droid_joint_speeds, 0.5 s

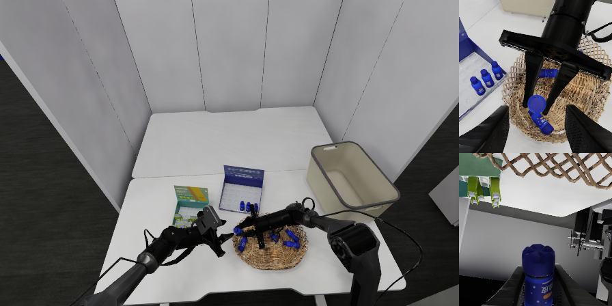R joints 19 113 -60 83 62 39, 300 9 160, -5 92 -39, -98 -13 -18, 22. L joints -24 77 -44 -69 32 90, 275 58 236, 38 -73 -57, -90 -44 -4, 47. Camera -90 43 994, 70 -1 -72, -5 -100 -3

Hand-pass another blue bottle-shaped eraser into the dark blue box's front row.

[0.00, 0.00, 0.01, 0.00, -0.01, 0.00, 1.00, -0.07, 0.14, 0.00, -0.22, -0.09, 0.20, 0.52]
